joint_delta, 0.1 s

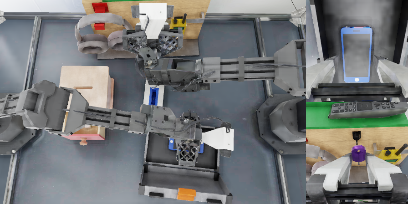R joints -8 22 -5 -68 76 103, 241 -12 235, 90 1 -43, 2 -100 2, 21. L joints -6 51 -41 3 71 -1, -64 -124 37, -1 -15 -99, -99 11 0, 62. Camera -163 -9 792, 30 -1 -96, 0 -100 1

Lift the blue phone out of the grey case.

R501494480500508485485 L499514495499499501501
